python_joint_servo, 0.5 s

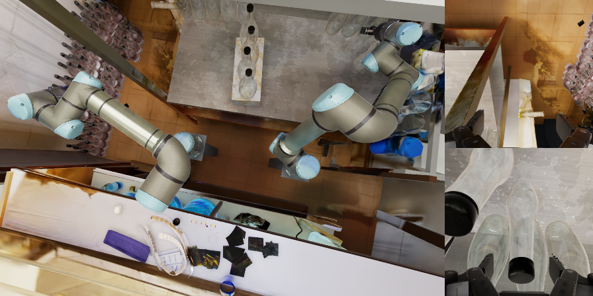R joints 58 -68 96 -148 -70 -32, 724 -506 209, 57 6 -82, -10 99 0, 70. L joints 156 -108 98 -93 -118 65, 156 690 429, 49 -1 -87, 3 100 0, 88. Camera -26 -5 1282, 4 11 -99, 19 -98 -10
right.servo_j([1.014, -1.193, 1.682, -2.580, -1.223, -0.555])
right.gripper.move(0.070)
left.servo_j([2.719, -1.888, 1.714, -1.616, -2.052, 1.136])
left.gripper.move(0.088)

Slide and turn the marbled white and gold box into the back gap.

right.servo_j([0.998, -1.275, 1.695, -2.504, -1.216, -0.570])
left.servo_j([2.634, -1.938, 1.644, -1.438, -1.951, 1.191])
